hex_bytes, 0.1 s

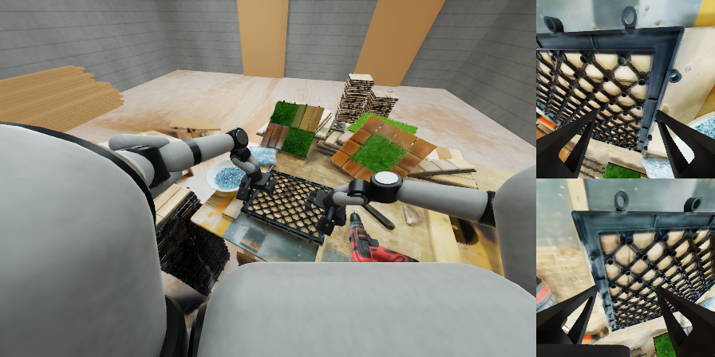R 185 518 308, -23 97 10, -87 -25 41, 90. L -26 517 407, 22 97 -9, -89 23 39, 90. Base. Camera 597, 0 72 69, 100 0 0

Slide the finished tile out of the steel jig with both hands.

8008008008008008000008008008008008008000017C581A800
